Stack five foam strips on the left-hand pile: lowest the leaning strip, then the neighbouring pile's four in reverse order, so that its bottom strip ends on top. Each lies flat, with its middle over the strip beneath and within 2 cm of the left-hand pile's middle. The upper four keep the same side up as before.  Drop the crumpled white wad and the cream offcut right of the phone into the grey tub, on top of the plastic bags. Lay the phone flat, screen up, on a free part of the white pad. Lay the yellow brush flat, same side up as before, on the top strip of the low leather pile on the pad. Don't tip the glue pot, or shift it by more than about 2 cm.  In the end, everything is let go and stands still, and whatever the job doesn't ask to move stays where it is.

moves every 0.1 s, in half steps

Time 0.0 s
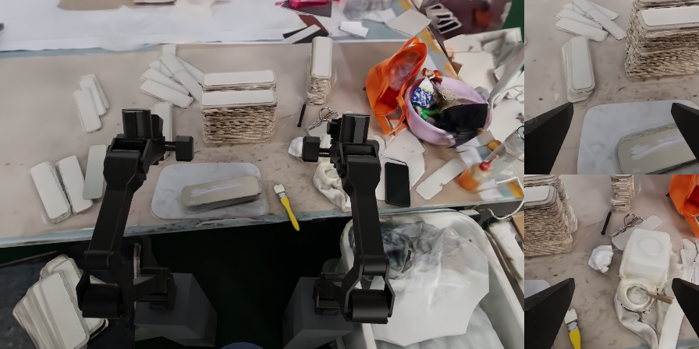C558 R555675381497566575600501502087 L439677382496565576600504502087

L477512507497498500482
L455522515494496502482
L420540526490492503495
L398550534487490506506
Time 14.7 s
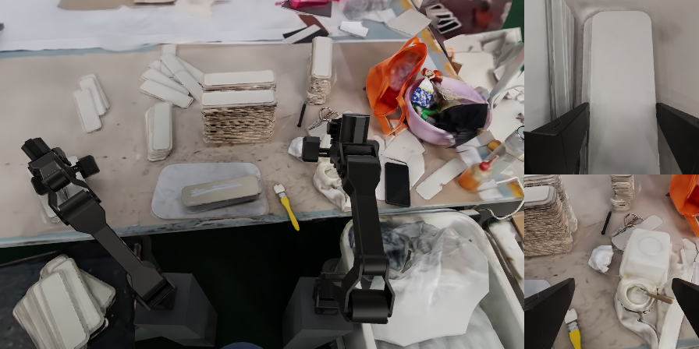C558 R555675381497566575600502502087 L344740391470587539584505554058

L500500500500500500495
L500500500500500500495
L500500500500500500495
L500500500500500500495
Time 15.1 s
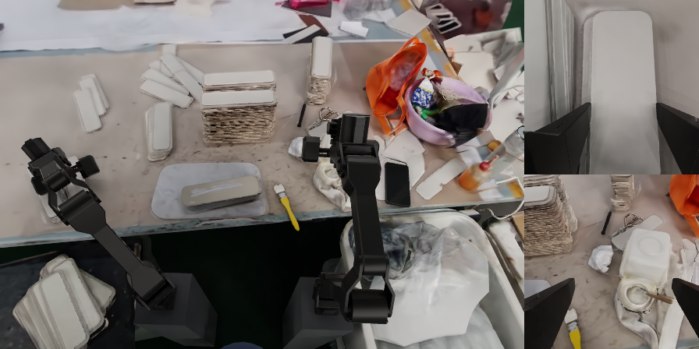C558 R555675381497566575600502502087 L344740391470587539584505554055

L500474500500500500508
L500450497
L484444493500498500500
L468454487500496500500
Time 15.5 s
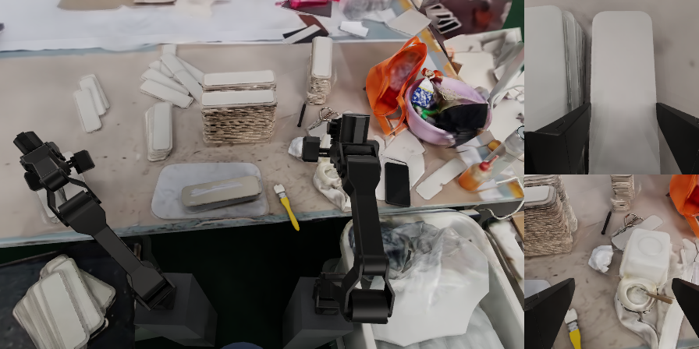C558 R555675381497566575600502502087 L342732391470587539583505555055

L437476472500490500500
L415492464500486500500
L420502468500486500500
L440504475500488500500
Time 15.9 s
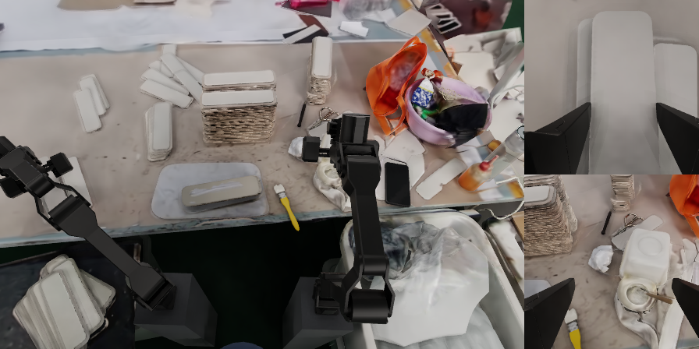C558 R555675381497566575600502502087 L328731385467587536578505562055

L467510489
L485518494
L495514497
L498504501
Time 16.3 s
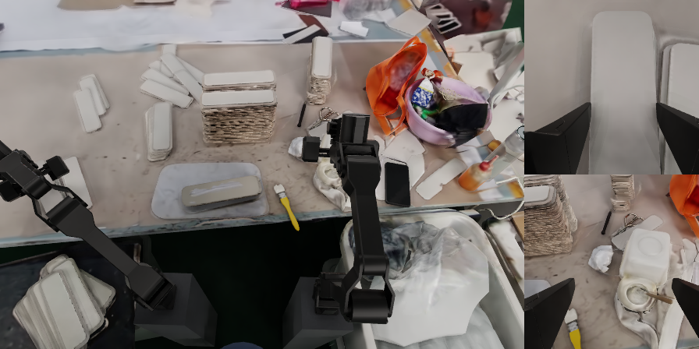C558 R555675381497566575600502502087 L324734383466587535577504564055

hold
hold
hold
hold
L500498500501500502514
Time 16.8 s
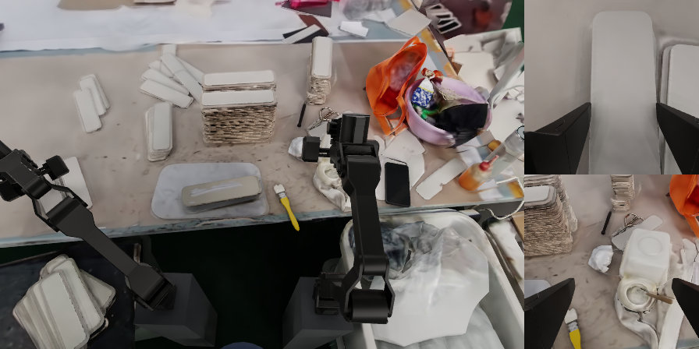C558 R555675381497566575600502502087 L324733383466587535577505564058

L500498500501500502511
L500500500500500500505
hold
L507486502
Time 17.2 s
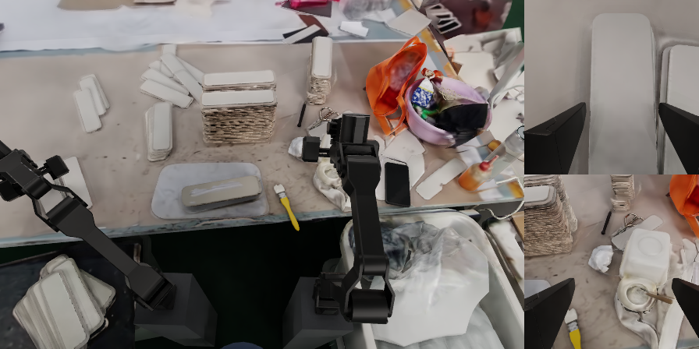C558 R555675381497566575600502502087 L324733383466587535577505564064

L514474504500504500500
L545480519500510500500
L571492532501512502500
L583504537500514500500
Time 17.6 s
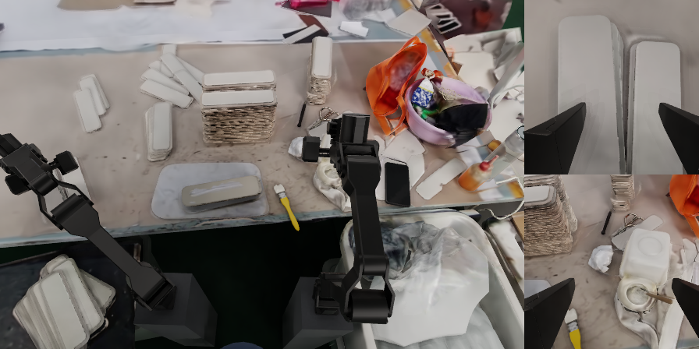C558 R555675381497566575600502502087 L335730388468587538582505558064

L575502533500514500500
L548520520500508500500
L525536511
L507538502
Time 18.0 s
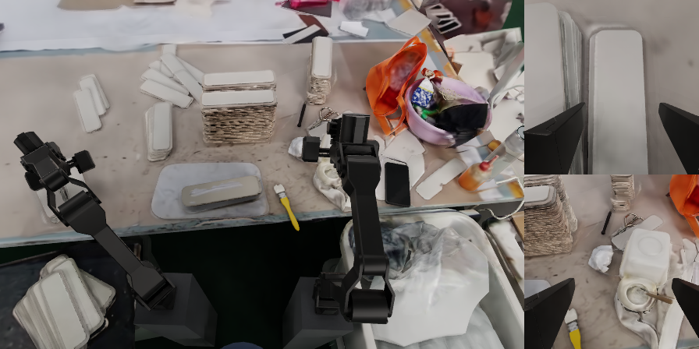C558 R555675381497566575600502502087 L343734391470587539584505554064

L503534500
L500518500
L501506502
L499500498
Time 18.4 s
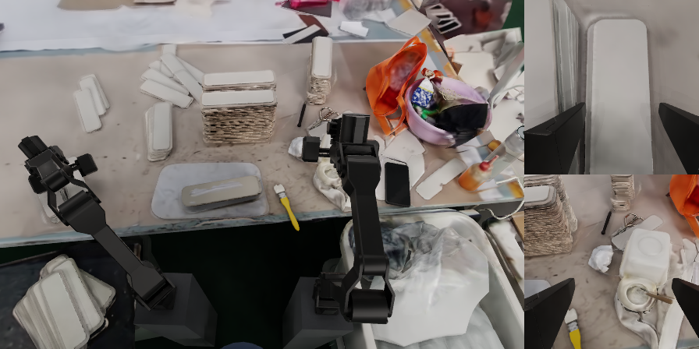C558 R554675381497566575600502502087 L343738391470587539584505554064

hold
L498510501
L497520503
L500520503
L500516500
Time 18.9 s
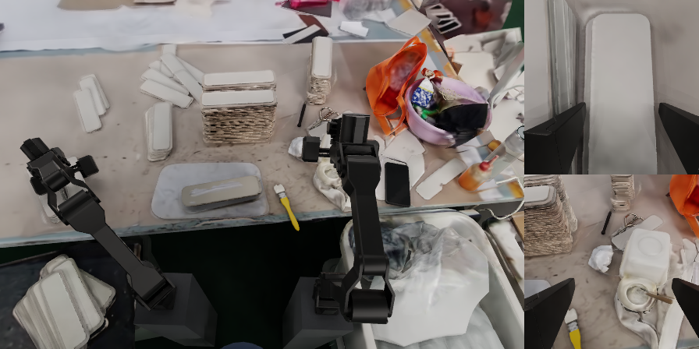C558 R554675381497566575600502502087 L343741391470587539584505554064

L500506500
hold
hold
hold
L500500500500500500495
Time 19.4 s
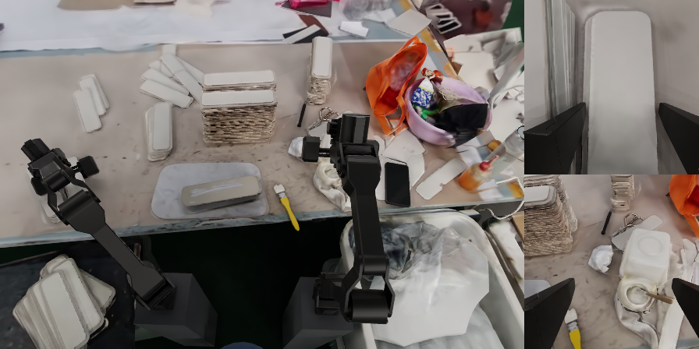C558 R554675381497566575600502502087 L343741391470587539584505554064

L500500500500500500495
L500500500500500500495
L500500500500500500495
L500500500500500500495
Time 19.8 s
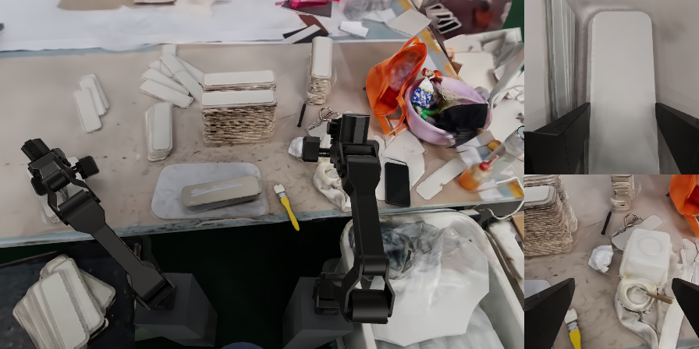C558 R554675381497566575600502502087 L343741391470587539584505554056

L500500500500500500495
L500500500500500500495
L500500500500500500495
L500474500500500500508
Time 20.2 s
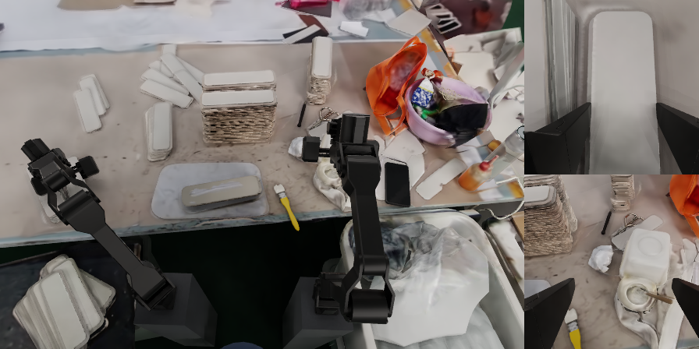C558 R554675381497566575600502502087 L343741391470587539584505554055

L502448499
L488436495
L475442489500496500500
L444468474500490500500
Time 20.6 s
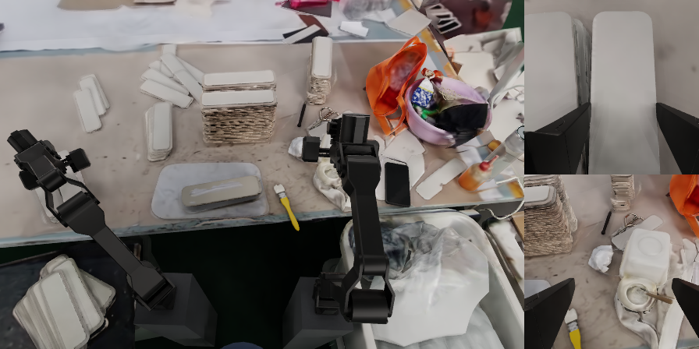C558 R554675381497566575600502502087 L341731391470587539583505555055

L417488463500486500500
L419500463500486500500
L436502470500488500500
L466512487501494502500
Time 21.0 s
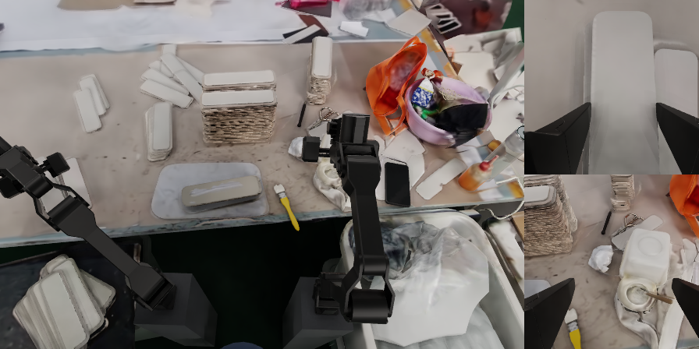C558 R554675381497566575600502502087 L325730384466587535577505563055

L483520496
L496516498
L498504501
hold
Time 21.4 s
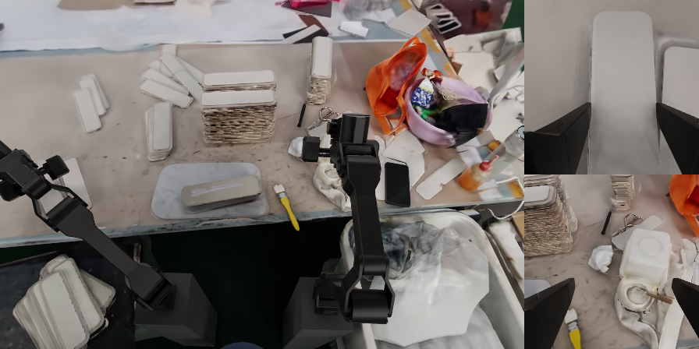C558 R554675381497566575600502502087 L324733383466587535577505564055

L498496501
hold
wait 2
L500498500500500500514
L500500500500500500511
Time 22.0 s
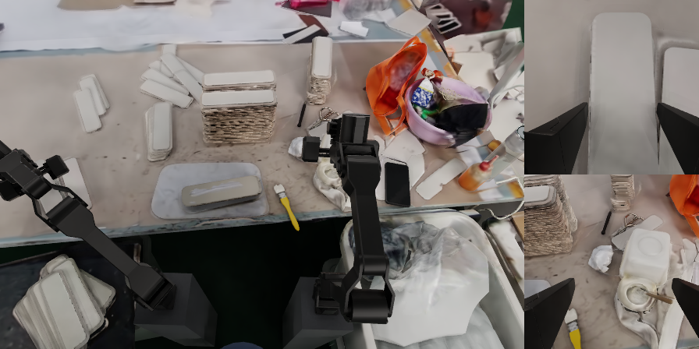C558 R554675381497566575600502502087 L324733383466587535577505563065

L498496501500500500505
hold
L507486502
L514474504
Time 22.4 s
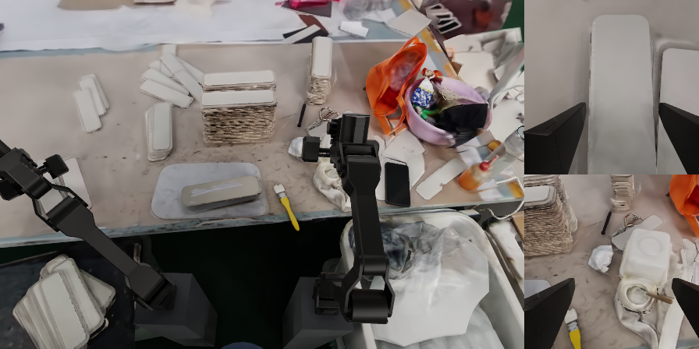C558 R554675381497566575600502502087 L324732383466587535577505563064

L547480518500500500481
L575492530500500500481
L582506532500512497491
L573508530500524497509
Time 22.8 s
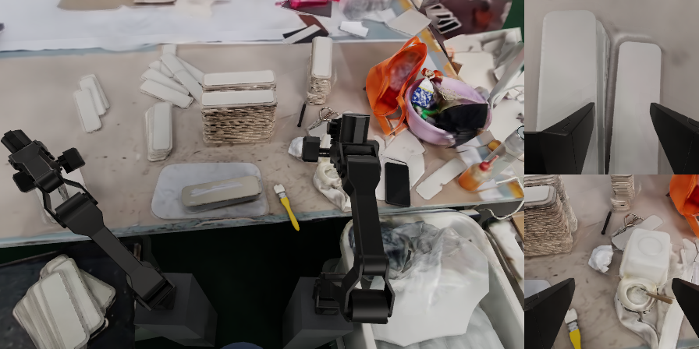C558 R554675381497566575600502502087 L338730389468587537580504559047

L543526516502518499500
L521548509500508500500
L505548503
L500538500
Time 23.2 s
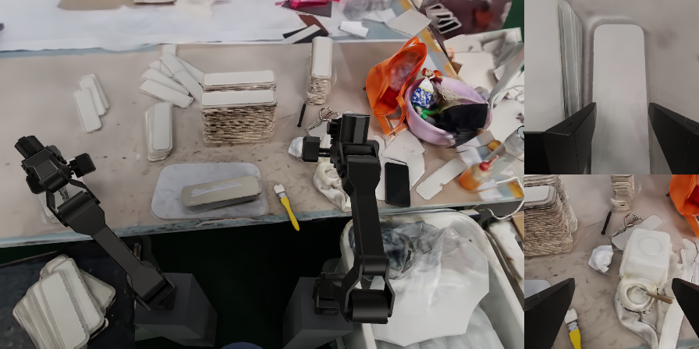C558 R554675381497566575600502502087 L343736390471587540584504554046

L498518501
L501506502
hold
hold
L500508500
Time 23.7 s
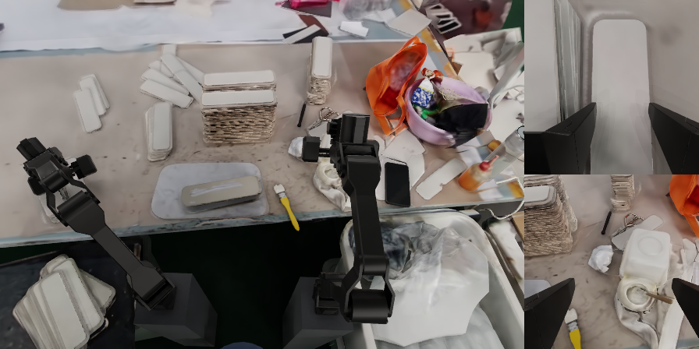C558 R554675381497566575600502502087 L343739391471587539584504554046

L497516500
L498518501
L499516498
L500510500
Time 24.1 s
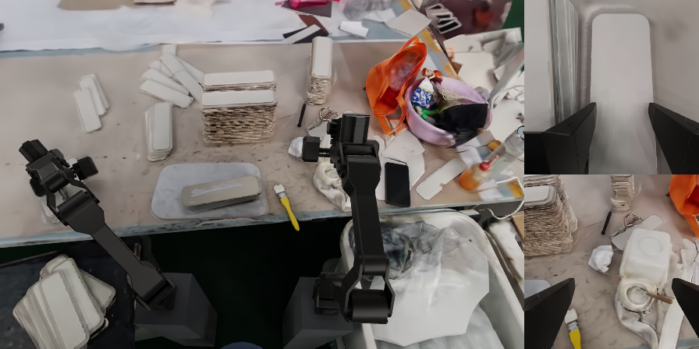C558 R554675381497566575600502502087 L343741391471587540584504554046

L502506499
L507504502
L512504505
L515506508
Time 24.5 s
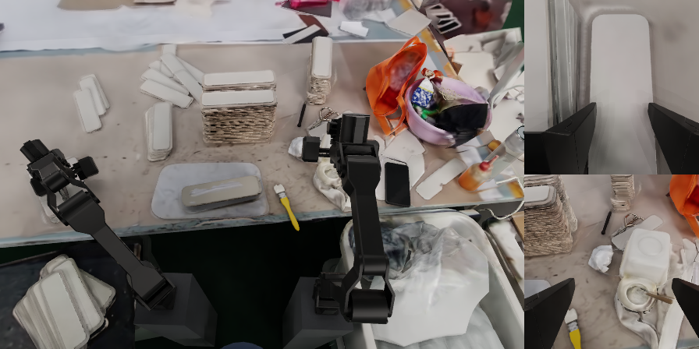C558 R554675381497566575600502502087 L343741391470587540584504554046

L518506509
L511498504
L506492500
L503490500499500498520
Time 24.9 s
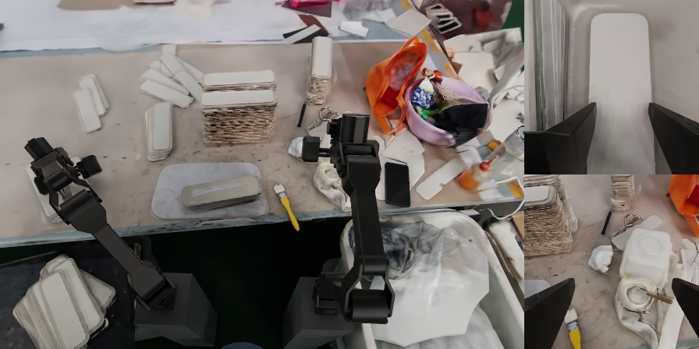C558 R554675381497566575600502502087 L345741392471587539584504554051

L502488499500498500520
L500492500500498500509
hold
hold
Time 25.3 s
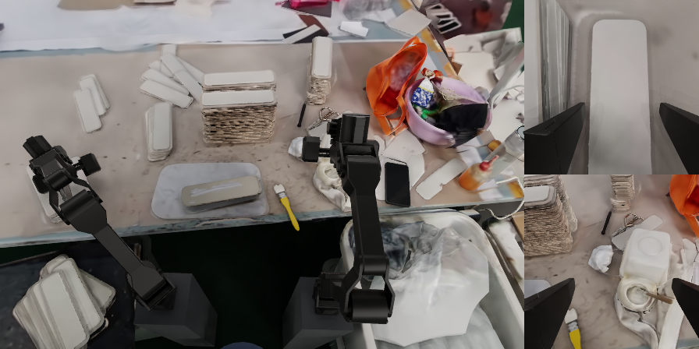C558 R554675381497566575600502502087 L345739392470587539584504554066

hold
hold
L500510497
L497518497
L497518497
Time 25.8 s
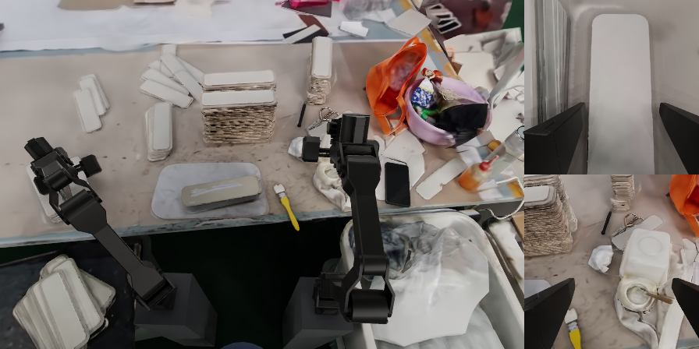C558 R554675381497566575600502502087 L345741392471587539584504555066

L499512498
L499504498
hold
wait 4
L500502500500502500495
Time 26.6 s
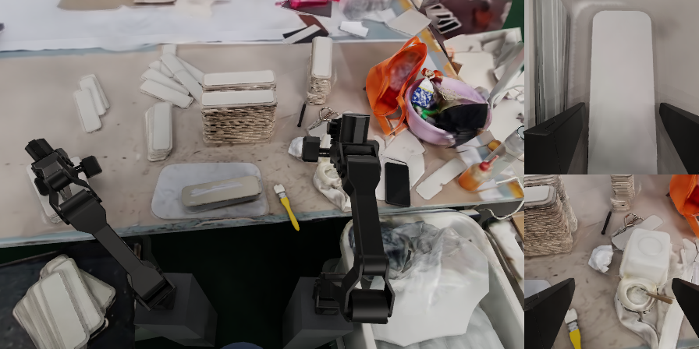C558 R554675381497566575600502502087 L345742392470587539584504555064

L500502500500502500495
L501502502500500500495
L500500500500500500495
L500502500500500500495
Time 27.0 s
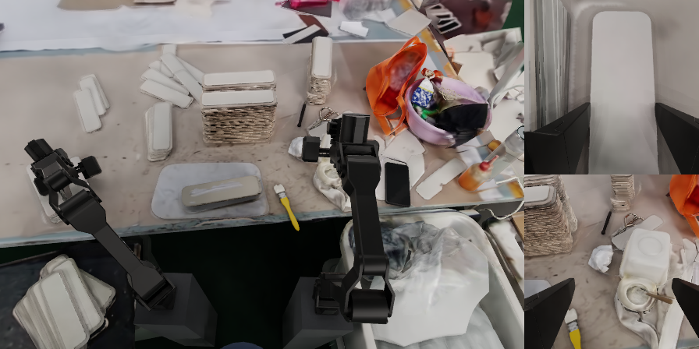C558 R554675381497566575600502502087 L345742392470587540584504554056

L501500502500500500495
L502502499500500500495
L500500500500500500495
L500478500500500500508
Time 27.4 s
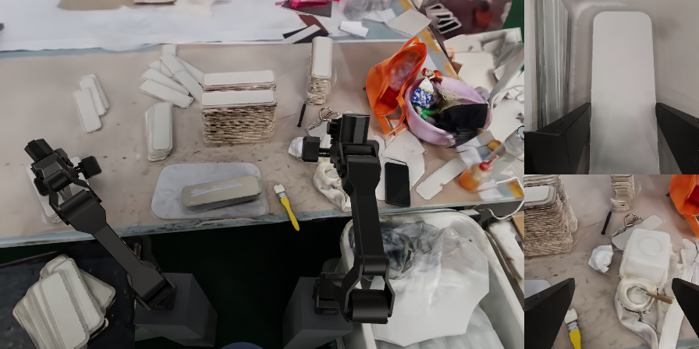C558 R554675381497566575600502502087 L345742392470587539584504554055

L499454498
L499436498
L493426498
L468448487501496502500
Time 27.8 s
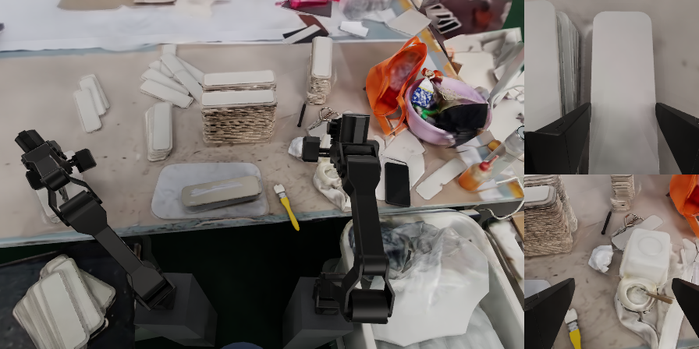C558 R554675381497566575600502502087 L344731391470587539584504555055

L447470477500490500500
L425488467500488500500
L414494463500488500500
L430498470501490502500
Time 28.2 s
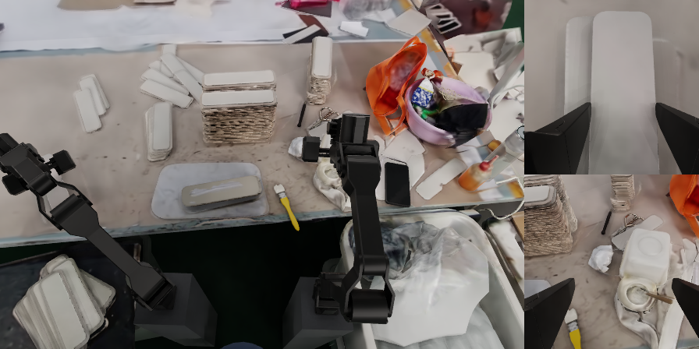C558 R554675381497566575600502502087 L331729386468587537580504561055

L451504479501492502500
L475510492
L487514498
L496508498
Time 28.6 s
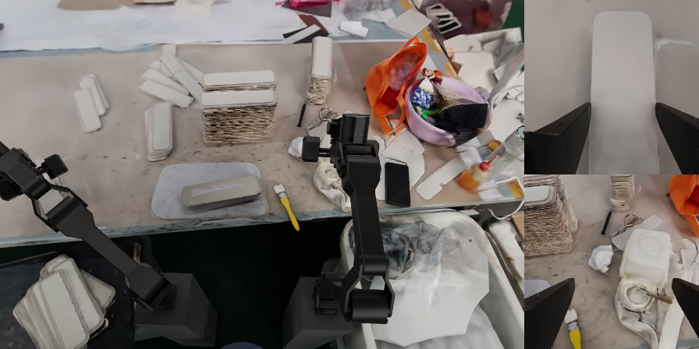C558 R554675381497566575600502502087 L324731383466587535577504564055

hold
hold
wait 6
R524514501498502501500 L498498501500500500514
R548528501496502501500 L500500503502500499511
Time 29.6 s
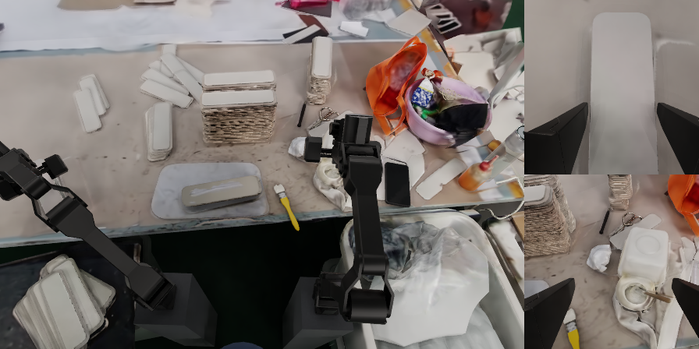C558 R558676381498566575600503501087 L324731383466587536577504563065

R585552504490504503500
R608566503488506505500
R623576503487508506500 L500480497
R624574505488506505500 L502460496
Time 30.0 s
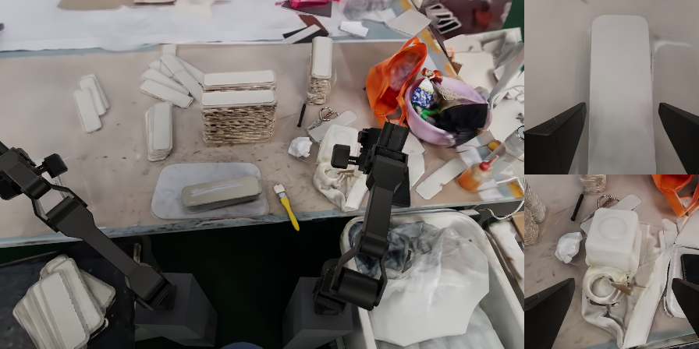C558 R576688382498571570600506496087 L324731383467587536578503563064

R626574503487506506500 L514432483500500500521
R626574503487508506500 L524416469500500500521
R624574505488508505500 L527422467500500500509
R626574503488508505500 L525434468
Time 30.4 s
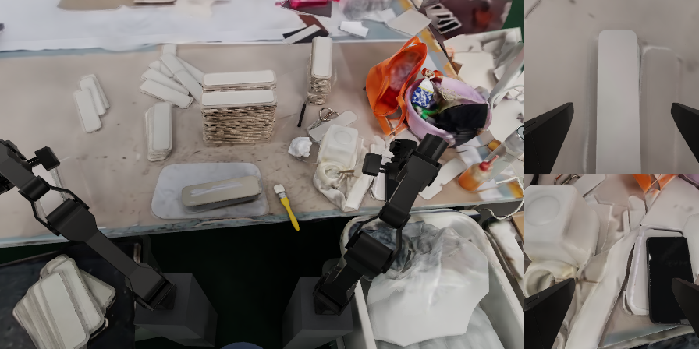C558 R605705382499578563599510490087 L328714378466587536577504563086

R617576511488506505500 L518456477
R607578522488506505500 L512472487
R580578532493502504500 L506488495
R562574539 L502496499
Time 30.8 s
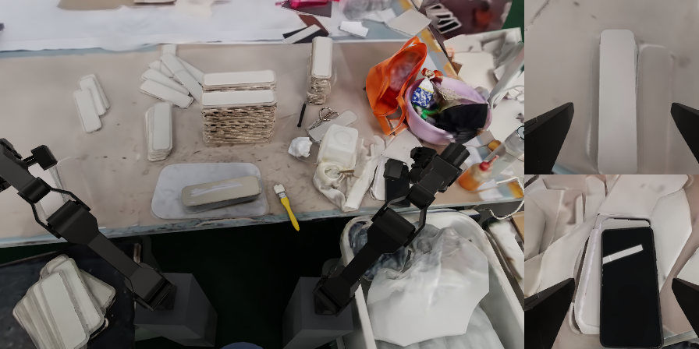C558 R624722387498582558598513486087 L330709375467587536577504563086

R536552533
R521532524
R508514512
R504504505
